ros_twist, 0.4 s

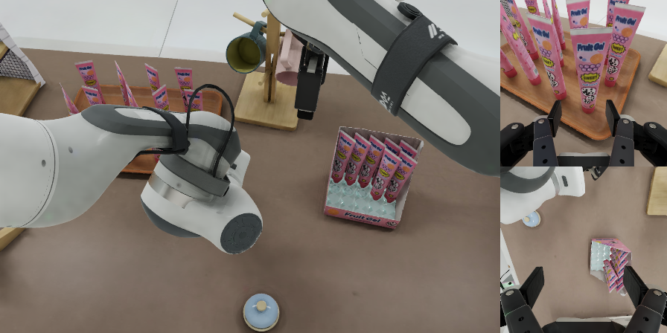R 461 -25 381, 0 1 -100, 99 -11 0, 87. L 543 206 83, 73 44 -52, 51 -86 -1, 57. Camera 2 2 851, 57 7 -82, 12 -99 -1

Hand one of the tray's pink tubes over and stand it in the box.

right_twist: {linear: {x: -0.001, y: 0.001, z: 0.000}, angular: {x: 0.00, y: 0.00, z: 0.00}}
right_gripper: {position: 0.087}
left_twist: {linear: {x: 0.003, y: 0.003, z: -0.009}, angular: {x: 0.01, y: 0.00, z: 0.00}}
left_gripper: {position: 0.058}
